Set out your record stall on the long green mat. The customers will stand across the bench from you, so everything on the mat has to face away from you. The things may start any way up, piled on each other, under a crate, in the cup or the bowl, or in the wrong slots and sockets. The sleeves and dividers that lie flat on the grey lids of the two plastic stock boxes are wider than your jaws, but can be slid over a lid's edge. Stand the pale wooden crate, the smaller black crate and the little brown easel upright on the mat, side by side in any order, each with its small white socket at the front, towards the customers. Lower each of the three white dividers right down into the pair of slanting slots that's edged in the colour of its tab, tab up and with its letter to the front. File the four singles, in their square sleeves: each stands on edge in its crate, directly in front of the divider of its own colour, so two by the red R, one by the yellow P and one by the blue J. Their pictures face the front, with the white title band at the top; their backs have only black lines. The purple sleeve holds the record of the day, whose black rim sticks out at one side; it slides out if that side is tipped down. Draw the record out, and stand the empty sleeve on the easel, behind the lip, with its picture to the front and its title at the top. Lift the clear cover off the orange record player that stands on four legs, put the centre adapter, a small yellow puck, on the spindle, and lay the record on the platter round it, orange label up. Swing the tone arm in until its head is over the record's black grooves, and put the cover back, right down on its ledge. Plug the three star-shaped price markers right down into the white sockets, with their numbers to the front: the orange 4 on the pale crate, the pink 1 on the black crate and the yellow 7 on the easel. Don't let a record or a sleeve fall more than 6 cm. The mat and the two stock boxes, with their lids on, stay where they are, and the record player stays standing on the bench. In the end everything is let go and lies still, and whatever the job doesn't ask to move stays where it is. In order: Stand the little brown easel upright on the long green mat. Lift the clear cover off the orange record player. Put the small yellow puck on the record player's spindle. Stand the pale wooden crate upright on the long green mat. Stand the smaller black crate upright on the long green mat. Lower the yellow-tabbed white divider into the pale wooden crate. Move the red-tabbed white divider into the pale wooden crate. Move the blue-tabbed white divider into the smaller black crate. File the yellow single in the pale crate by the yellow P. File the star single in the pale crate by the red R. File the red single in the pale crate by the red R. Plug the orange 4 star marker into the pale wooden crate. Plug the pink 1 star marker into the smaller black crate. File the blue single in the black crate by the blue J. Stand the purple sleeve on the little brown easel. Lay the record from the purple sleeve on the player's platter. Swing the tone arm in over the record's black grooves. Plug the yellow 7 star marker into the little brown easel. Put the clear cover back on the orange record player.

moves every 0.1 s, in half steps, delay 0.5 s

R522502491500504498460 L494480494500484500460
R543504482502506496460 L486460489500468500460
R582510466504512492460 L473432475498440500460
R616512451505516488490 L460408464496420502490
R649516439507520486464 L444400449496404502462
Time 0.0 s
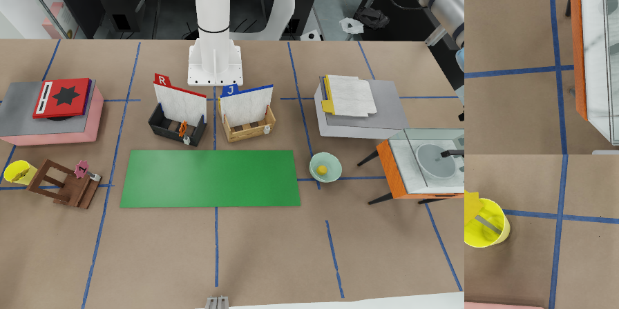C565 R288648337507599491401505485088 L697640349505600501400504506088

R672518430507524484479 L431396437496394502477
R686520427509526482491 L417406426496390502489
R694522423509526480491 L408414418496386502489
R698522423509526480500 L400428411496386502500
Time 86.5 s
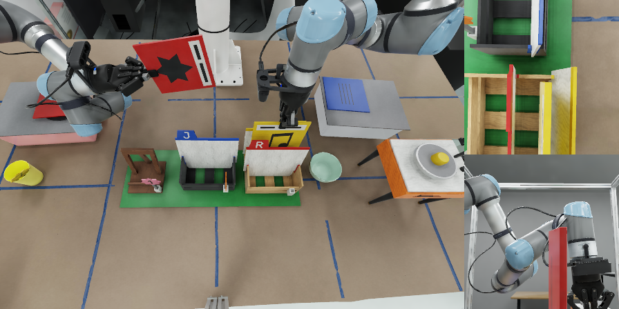C565 R451611363598482505505500400006 L540638337501600490498510599006

L500540500
L500562498
L500578498
L500588496
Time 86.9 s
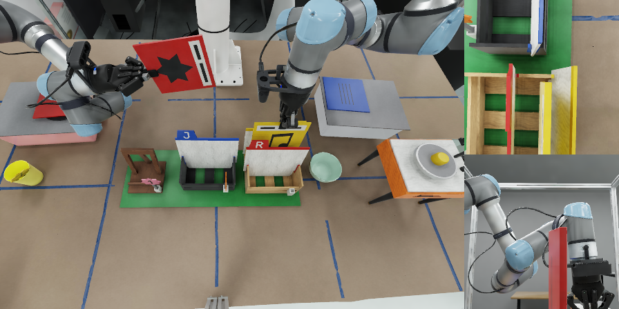C565 R451611363598482505505500400006 L540638337501600490498510600006

L500592496
L500580496
L500568498
L500550498
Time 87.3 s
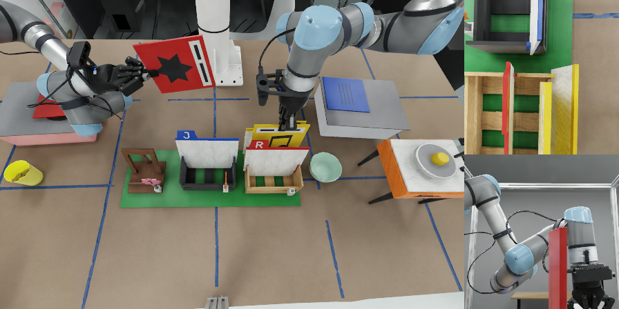C565 R451611363598482505505500400006 L540643337501600490498510600006

L500536498
L498522498
L498512500
L498506500
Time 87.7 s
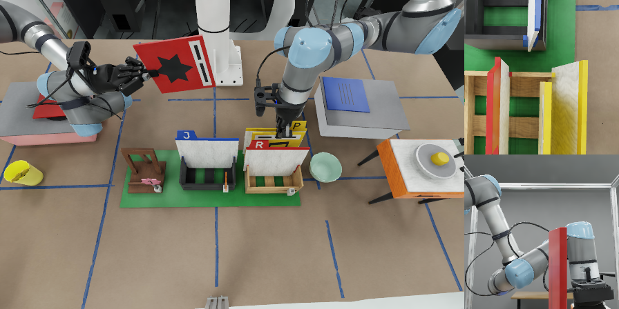C565 R451611363598482505505500400006 L540654337501600490498510600006

hold
hold
hold
hold
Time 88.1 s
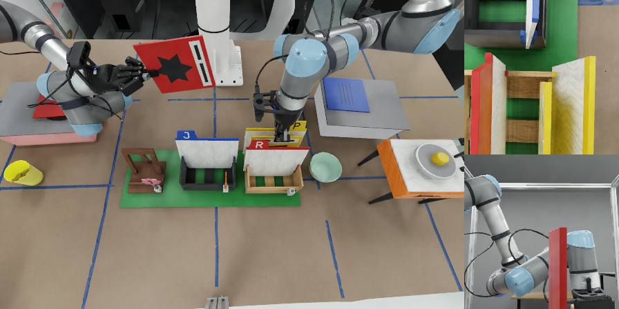C565 R451611363598482505505500400006 L540658337501600490498510600006

L500498500500500500514
L500498500500500500509
L500474502500500500509
L500450504500500500509
L485418513499500512512
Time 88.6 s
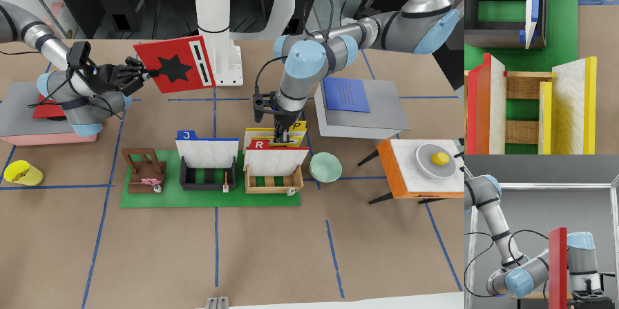C565 R451611363598482505505500400006 L540658337501600490498510600006

L469394521499500522512
L432380539500502552513
L401374553500502576513
L377370566501504598500
